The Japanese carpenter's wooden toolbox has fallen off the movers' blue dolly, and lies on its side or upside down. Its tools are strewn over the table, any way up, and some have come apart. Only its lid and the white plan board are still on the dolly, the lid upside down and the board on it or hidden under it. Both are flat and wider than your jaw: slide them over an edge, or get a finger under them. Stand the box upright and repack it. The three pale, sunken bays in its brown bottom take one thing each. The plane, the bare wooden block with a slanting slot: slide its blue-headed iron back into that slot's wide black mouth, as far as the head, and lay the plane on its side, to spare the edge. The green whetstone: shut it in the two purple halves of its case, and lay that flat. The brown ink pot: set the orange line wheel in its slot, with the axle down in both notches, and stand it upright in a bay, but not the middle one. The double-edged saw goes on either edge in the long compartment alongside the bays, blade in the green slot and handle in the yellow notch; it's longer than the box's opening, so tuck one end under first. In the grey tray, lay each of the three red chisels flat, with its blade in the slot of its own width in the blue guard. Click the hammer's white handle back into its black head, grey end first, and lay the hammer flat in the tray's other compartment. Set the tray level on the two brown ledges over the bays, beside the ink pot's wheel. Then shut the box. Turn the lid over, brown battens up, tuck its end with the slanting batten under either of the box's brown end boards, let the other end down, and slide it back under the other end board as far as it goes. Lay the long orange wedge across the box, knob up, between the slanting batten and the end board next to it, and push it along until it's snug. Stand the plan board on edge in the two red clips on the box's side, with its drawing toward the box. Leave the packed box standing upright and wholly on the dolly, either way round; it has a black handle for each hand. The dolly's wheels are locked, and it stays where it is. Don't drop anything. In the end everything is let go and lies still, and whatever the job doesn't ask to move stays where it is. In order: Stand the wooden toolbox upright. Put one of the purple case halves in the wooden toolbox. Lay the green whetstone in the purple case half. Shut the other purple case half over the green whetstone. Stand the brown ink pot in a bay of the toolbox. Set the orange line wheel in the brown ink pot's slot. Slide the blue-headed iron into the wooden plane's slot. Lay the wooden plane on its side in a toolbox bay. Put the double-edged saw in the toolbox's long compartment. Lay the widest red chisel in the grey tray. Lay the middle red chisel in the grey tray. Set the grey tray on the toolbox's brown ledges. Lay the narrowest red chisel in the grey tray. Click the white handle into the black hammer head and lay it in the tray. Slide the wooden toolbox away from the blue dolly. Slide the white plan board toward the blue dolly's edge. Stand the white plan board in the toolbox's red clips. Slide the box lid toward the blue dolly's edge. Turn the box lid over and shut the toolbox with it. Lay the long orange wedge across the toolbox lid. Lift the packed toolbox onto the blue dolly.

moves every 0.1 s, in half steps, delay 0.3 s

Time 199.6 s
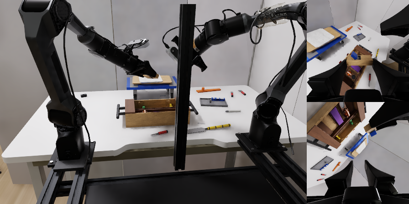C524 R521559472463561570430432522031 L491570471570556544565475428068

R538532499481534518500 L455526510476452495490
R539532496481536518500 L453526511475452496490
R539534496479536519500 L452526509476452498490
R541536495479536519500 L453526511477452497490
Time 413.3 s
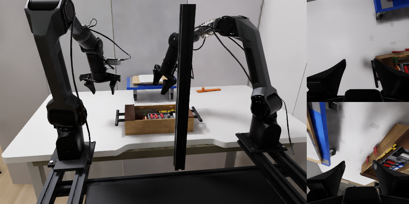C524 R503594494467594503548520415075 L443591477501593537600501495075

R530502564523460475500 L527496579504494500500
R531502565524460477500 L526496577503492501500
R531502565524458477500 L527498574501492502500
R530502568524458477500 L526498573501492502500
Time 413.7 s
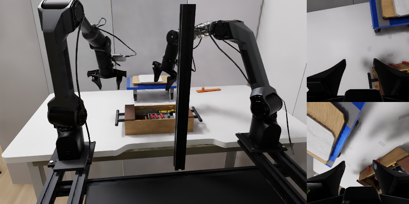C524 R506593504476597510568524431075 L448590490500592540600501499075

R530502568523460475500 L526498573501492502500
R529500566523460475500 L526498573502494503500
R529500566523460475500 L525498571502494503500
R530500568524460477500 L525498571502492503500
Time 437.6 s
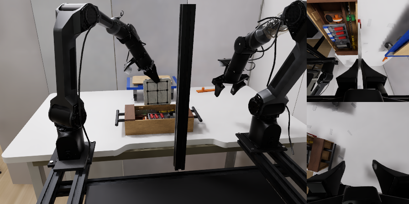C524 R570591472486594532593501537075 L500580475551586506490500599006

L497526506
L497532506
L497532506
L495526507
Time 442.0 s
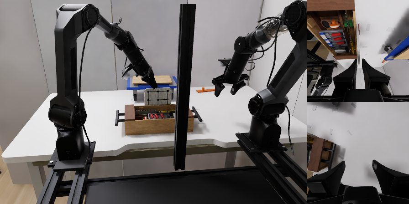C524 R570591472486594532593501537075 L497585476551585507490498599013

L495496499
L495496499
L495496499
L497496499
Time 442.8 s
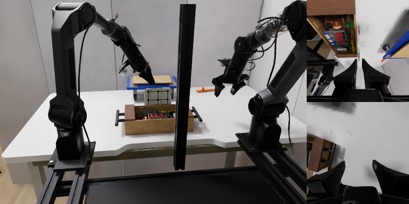C524 R570591472486594532593501537075 L495581476552585507490498599013

R484498521500500500460 L489484518507512508507
R475498537503504501460 L482474529510520513500
R468496553505506501478 L479474535513526518500
R462494566505506501491 L472486544513534522500
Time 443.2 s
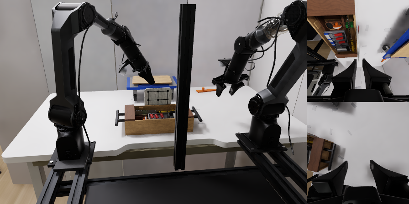C524 R570592472486594531593501537051 L495580476551586507491497600017

R457494573505508501500 L468496549515538526500
R454494575507508500500 L467510551516540528500
R454494575508508502500 L466520552518540527500
R454494575508508502500 L467528554518542527500
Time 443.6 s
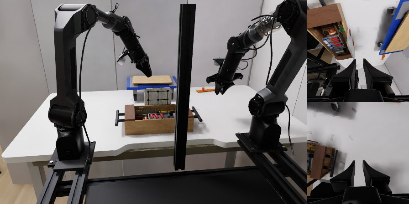C524 R565592479487594532594502534020 L491574483544589508505488599019

R454494575505508501500 L467530554518542527500
R454494575505508501500 L468530556519542528500
R453494574505508501500 L468528556519542528500
R455496570505508501500 L466528557518540527500
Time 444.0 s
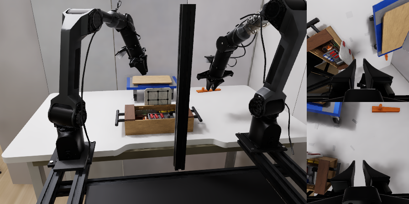C524 R558592491488593535595501530020 L485575493533594509529480594019

R455496570504508500500 L466528557518540527500
R456498567504508500500 L467528559518542527500
R456498567503510501500 L468528560519542528500
R456498567503510501500 L467528559519542528500
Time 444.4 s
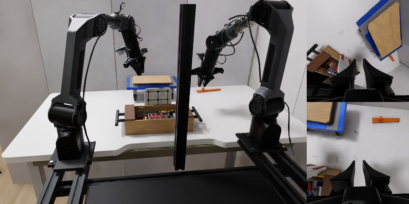C524 R551591502489592538597501525020 L480579502522597514551476582019

R456498567502508499500 L467528559519542528500
R458496566503508498500 L468528560519542528500
R457496565503508498500 L468526565521542527500
R457496565504508500500 L470524568522540526500
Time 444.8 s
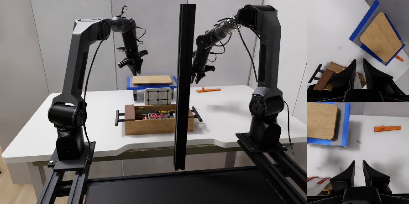C524 R544591514490591540598502520020 L474582511511597519572478566019

R457498565503508501500 L471522570524542525500
R458498566503510501500 L471522570524542525500
R461498560502508499500 L474520566523540524500
R471498542502506499500 L482516549517530518500
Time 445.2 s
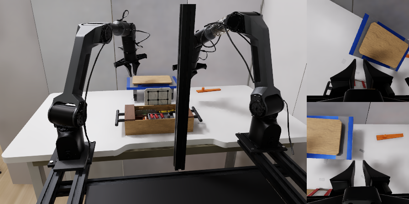C524 R537591525492590542599502516020 L469585520502596527587485547019

R476498535502504499500 L487514545515524514500
R479496531502506499500 L491512540514522513500
R479496531 L491510540514522513500
R480498525 L492510535511520512500
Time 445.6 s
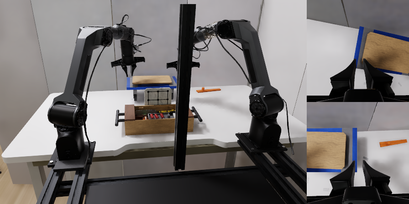C524 R531592534493590544599502512020 L464588528497593535596492528019

R487498517 L496508525508514507500
R489498513502502499500 L497508523507512505500
R489498513 L498508524507510505500
R486498515 L496508525508512507500
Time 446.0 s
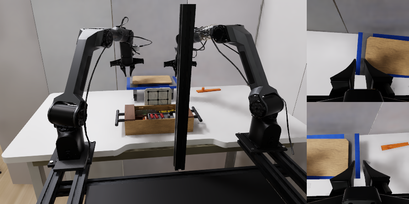C524 R528591539494589544599502510020 L462589533496592540598497518019

R486498515502504499500 L496508525508512507500
R486498515 L496508525508512507500
R490498510 L499508522507510505500
R494498506 L503506517506508503500
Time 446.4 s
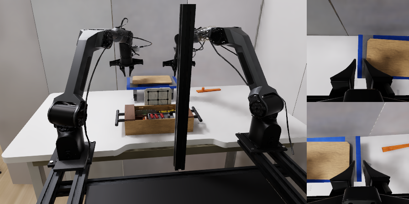C524 R527592541494589545600502509020 L461590535495591542599499514019

R495498503 L504506514505506501500
R497498502 L504504511505504501500
R497498502 L504506511
R497498502 L503506510
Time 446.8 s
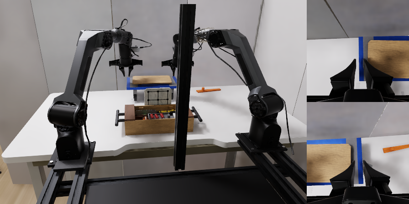C524 R526592542495589545600502508020 L460590536495590544599501510019

R497498502 L504506507
L504506502
L503504501
hold
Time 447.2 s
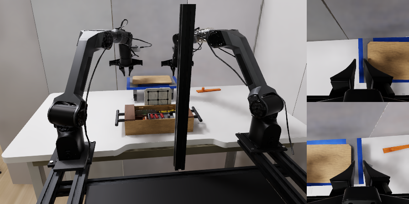C524 R526592543495589545600502508020 L461590538495589546600501509019

hold
hold
hold
R499514498 L506520499499502498500
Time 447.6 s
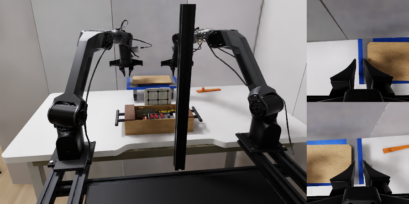C524 R525591543495589545600501508020 L461590538495589546600501509019

R498528497500502500500 L512534500499506498500
R498528497 L512534500
R496534498 L509532499
R495534499 L507526500
R495528499 L510520501
R493522500 L512514500
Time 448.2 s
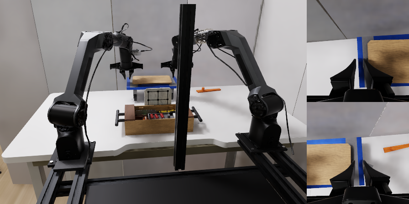C524 R525594542496589545600501507020 L461595538495589546600502507019

R489514497 L516508500
R485510497 L521502500
R480506498 L523500500
R479502500 L524496502
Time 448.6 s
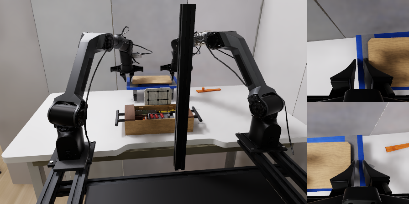C524 R525597542496589545600501506020 L462598538496589546600502506019

R478500499 L526494501
R475500496 L530496499
R476502495 L530498496
R476502495 L528498496
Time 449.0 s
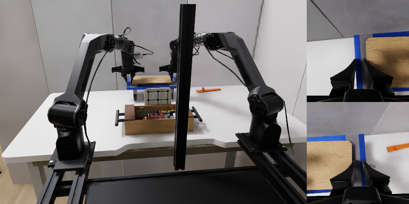C524 R524598542497589545600500506019 L463599539496589546600502506019

R476502495 L528498496
R476502495 L528498496
R478502494 L528498496
R478502494 L528498496
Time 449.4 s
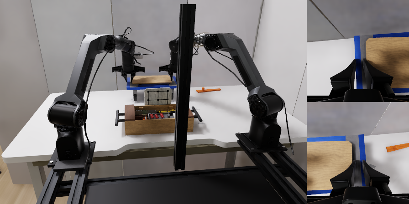C524 R524598543498589545600499505019 L463599539494589546600503506019

R478502494 L528498496
R479502496 L525498495
R481502495 L525498495
R482500497 L525498495
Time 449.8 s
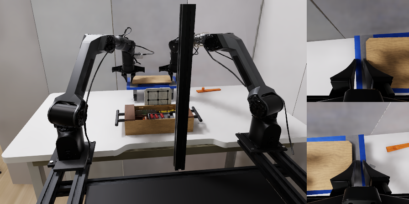C524 R524598543499589545600499505019 L463599539494589546600503507019

R482500497 L525498495
R482498489 L525496488
R483498480 L526494478501500497500
R485498467502496503500 L527496463
R487500457502494503500 L528498453
R486502464499494503500 L527500466
R487504466499494503500 L526500469501500495500
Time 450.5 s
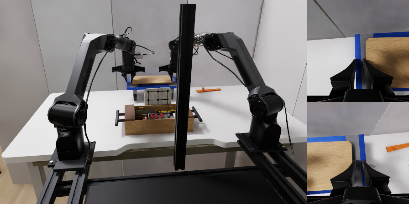C524 R523598542498589546600499506019 L463598537493589545600503508019

R489506465498494501500 L526502469
R490508462497494502500 L527504466
R489506465 L524504470
R487506473 L523504480
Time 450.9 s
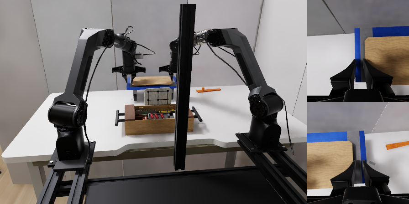C524 R523597538497588547600500507018 L464598532493589545599503510019

R488506475 L524504481501502497500
R488506475 L523504480
R488506472 L524504477
R487506470 L524504477
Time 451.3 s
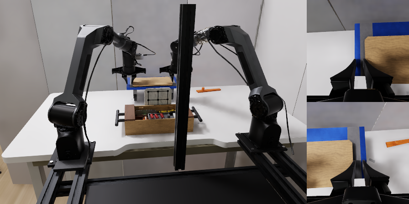C524 R524597535497588547600500508018 L464597528493589545599503511019

R488506475 L524504481
R488506479 L523504489
R488506484 L523504491
R487506485 L522504494
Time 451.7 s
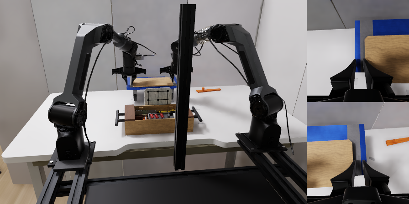C524 R524597532497588547600500508018 L465597525492589545599503512019

R487506485 L522504494
R487506485 L522504494
R488506486 L522504494
R488506486 L522504494
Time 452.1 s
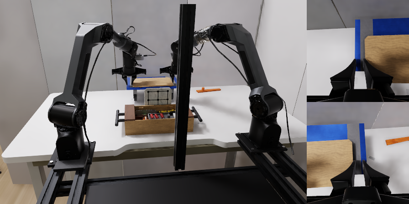C524 R524597532497588547600500508018 L465597525492589545599503512019

R487506485 L522504494
R502506487 L500502493501502497512
R516504491 L477498492501502497512
R528494493 L473470490503502494507
R541482495 L472442491502500492500
R542480497 L472440495503498494500
R554464489498500497500 L482440492508492482500
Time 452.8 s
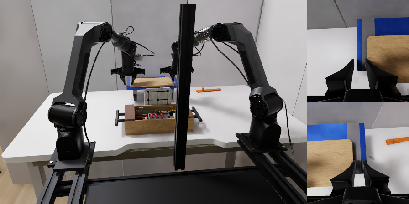C524 R524597531495588547600500509018 L463597524492589545599503512030

R563452482 L491444489511486471500
R574464464497498495500 L501446486512482461500
R580482447494496494500 L506446487513480458500
R581498437492494493500 L511446487514478457500
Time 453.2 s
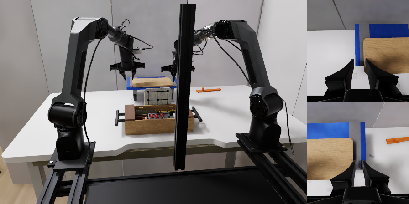C524 R525594529492588546599503513018 L465589522500588547599494511031

R578504436493494495500 L514446488514478457500
R577502437495494496500 L512446489514476457500
R575500438496494498500 L512448489515474459500
R574500436496494498500 L510454490515472459500
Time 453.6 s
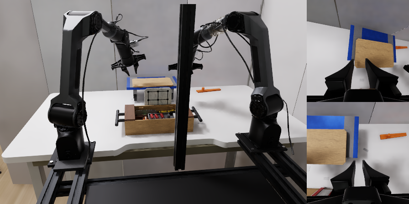C524 R533591519491590543599502517018 L470582519516583553594470519031

R573500435495494496500 L510462490514470460500
R573502435495494496500 L513482490515468461500
R573502435495494496500 L513498490516466463500
R572504433495494496500 L511520491518466464500
